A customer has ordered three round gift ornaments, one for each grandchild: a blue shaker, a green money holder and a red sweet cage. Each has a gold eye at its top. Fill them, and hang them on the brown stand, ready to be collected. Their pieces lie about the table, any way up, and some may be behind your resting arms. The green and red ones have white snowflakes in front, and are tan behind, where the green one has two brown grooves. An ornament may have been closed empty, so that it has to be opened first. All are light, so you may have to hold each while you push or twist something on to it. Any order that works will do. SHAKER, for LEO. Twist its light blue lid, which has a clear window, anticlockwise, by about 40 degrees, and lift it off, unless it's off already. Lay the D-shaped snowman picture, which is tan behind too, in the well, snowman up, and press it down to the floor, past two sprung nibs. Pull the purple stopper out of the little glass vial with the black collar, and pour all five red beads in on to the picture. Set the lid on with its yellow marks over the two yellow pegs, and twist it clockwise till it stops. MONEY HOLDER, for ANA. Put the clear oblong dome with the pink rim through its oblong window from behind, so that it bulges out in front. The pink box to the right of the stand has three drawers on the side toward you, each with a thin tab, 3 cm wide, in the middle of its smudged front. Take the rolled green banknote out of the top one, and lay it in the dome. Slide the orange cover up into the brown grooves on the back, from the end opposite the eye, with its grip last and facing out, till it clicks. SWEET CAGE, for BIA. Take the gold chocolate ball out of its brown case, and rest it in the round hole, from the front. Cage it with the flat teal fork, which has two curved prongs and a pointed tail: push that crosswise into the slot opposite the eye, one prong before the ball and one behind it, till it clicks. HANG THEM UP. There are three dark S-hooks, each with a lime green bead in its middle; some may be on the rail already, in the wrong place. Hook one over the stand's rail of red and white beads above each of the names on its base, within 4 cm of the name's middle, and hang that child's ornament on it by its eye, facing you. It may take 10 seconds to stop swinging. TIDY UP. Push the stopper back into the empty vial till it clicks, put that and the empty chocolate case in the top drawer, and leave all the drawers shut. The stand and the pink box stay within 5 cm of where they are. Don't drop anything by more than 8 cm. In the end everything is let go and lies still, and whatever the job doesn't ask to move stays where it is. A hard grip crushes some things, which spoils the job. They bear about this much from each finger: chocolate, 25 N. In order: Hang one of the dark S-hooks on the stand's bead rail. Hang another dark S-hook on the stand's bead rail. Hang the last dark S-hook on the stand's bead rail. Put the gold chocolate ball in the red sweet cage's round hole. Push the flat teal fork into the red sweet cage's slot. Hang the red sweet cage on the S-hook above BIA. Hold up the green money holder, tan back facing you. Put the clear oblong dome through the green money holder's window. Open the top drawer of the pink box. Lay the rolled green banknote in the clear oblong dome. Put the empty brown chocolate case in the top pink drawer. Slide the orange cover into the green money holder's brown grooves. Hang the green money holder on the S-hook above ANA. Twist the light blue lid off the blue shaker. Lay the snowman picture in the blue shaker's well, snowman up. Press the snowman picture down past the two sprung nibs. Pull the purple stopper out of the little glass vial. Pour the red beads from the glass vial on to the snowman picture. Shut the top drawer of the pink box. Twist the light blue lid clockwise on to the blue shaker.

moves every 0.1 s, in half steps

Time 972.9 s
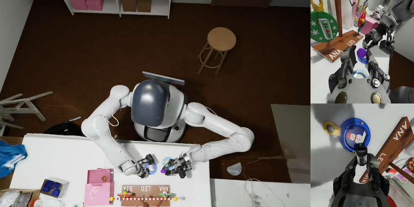C571 R478829231534591476549462422028e420720294 L508804234411510456455470584027e613735279

R503494501479498525490
R503494503482498526490
R506494504482498526490
R506492504480498526490
R506492504480498526490
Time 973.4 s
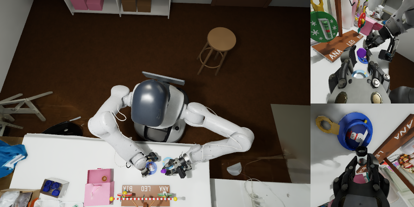C571 R478828231512591460558461429028e431714296 L508804234411510456455470584027e613735279

R506494504480498526490
R506494504482498526490
R507494508482498526490
R509492507480498526490e537506495
R510494509482498526490e528514490
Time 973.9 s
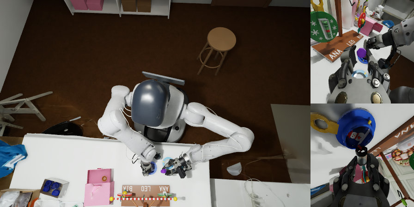C571 R479825231491582443568463436028e443713297 L508804234411510456455470584027e613735279

R515498512485498523490
R510502509490498514490
R509500507488498515490e511520483
R504492505482500521490e513528478
R512502510492500513490
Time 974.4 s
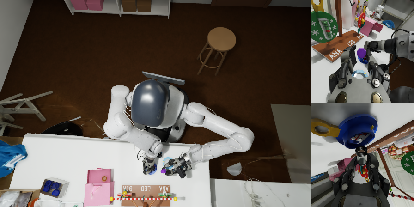C571 R481824233478572434574468441028e449717294 L508804234411510456455470584027e613735279

R508504505
R500500500e491508493
Re489506493
hold
hold
